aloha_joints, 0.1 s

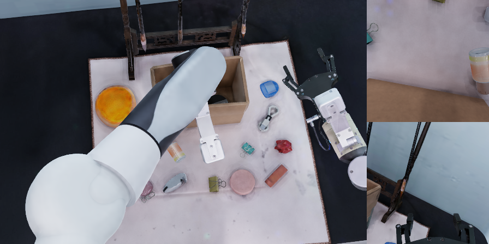R joints 13 34 -25 -81 14 -8 -2, 604 -225 147, 95 31 -3, 30 -88 38, 69. L joints -79 -11 118 -22 13 -31 -52, 587 17 28, 24 1 -97, -26 96 -6, 51. Camera 170 48 999, 35 -1 -94, -4 -100 0
[-1.381, -0.190, 2.063, -0.381, 0.227, -0.541, -0.903, 0.74, 0.225, 0.601, -0.429, -1.413, 0.239, -0.142, -0.038, 1.00]

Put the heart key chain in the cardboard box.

[-1.389, -0.183, 2.060, -0.393, 0.225, -0.537, -0.907, 0.74, 0.225, 0.601, -0.429, -1.413, 0.239, -0.142, -0.038, 1.00]
